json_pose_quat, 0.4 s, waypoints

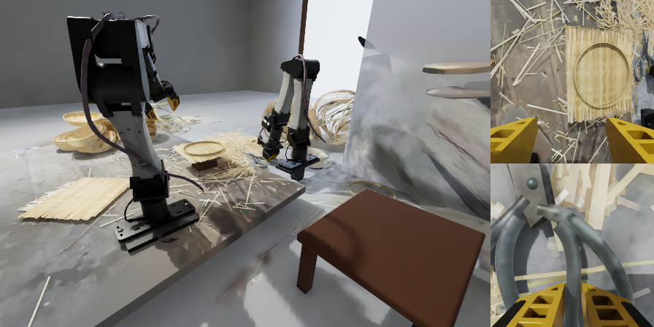R 217 -350 19, 28 -2 -96, -6 -100 0, 12. L 207 174 330, 34 -36 -87, -10 -93 35, 56. Camera -520 437 458, 70 -59 -40, -65 -76 0
{"right": {"position": [0.217, -0.350, 0.019], "rotation": [0.004, 0.989, -0.032, 0.143], "gripper": 0.012}, "left": {"position": [0.207, 0.174, 0.330], "rotation": [0.184, 0.966, -0.019, 0.178], "gripper": 0.056}}

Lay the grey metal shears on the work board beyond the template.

{"right": {"position": [0.230, -0.352, 0.076], "rotation": [0.006, 0.987, -0.032, 0.155], "gripper": 0.000}, "left": {"position": [0.207, 0.175, 0.331], "rotation": [0.185, 0.966, -0.020, 0.179], "gripper": 0.057}}
